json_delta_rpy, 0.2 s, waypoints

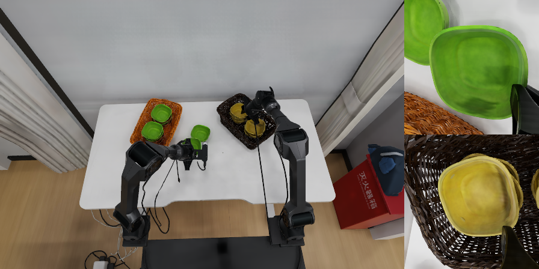R 512 -175 132, 25 21 -95, -86 -40 -31, 27. L 327 103 65, 39 0 -92, -92 3 -39, 2. Camera -188 31 1152, 50 1 -87, 0 -100 -1

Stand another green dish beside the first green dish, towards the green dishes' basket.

{"right": {"position": {"x": 0.0, "y": 0.0, "z": 0.1}}, "left": {"position": {"x": 2.6, "y": 4.5, "z": -13.6}, "rotation": {"roll": 0.6, "pitch": 2.6, "yaw": 0.5}, "grip": 0.00}}
